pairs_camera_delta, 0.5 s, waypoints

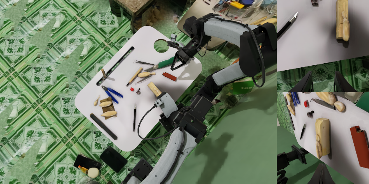R 158 -111 838, -62 66 43, 48 -11 87, 0. L 111 82 749, -24 -14 96, 78 -62 10, 28. Camera 878, 0 -25 -97

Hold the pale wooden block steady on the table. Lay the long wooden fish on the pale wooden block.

done
